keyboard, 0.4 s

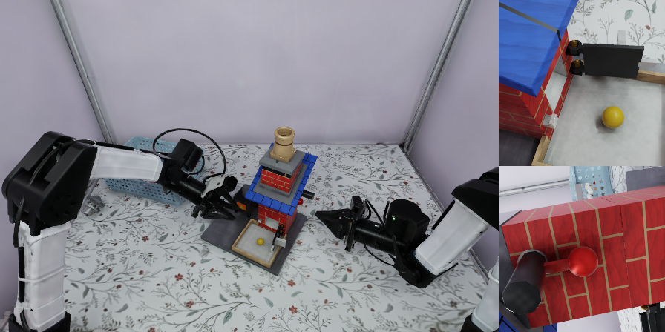R 174 556 475, -83 11 55, 2 99 -17, 0. L -50 580 509, 83 53 -17, -25 9 -97, 32. Camera 678, 0 64 77, 100 1 0

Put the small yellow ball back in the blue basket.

L> d7 f11 s8 i3 e5 j2
